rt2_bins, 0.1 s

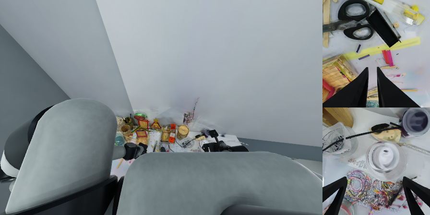R 304 -278 145, 44 8 -89, 17 -98 0, 89. L 272 197 78, 4 0 -100, -92 39 -4, 13. Base. Camera 65 59 788, 69 0 -72, 0 -100 0

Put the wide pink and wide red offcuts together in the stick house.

0 128 128 128 128 128 128 2 123 135 120 128 130 144 217 128 128 128
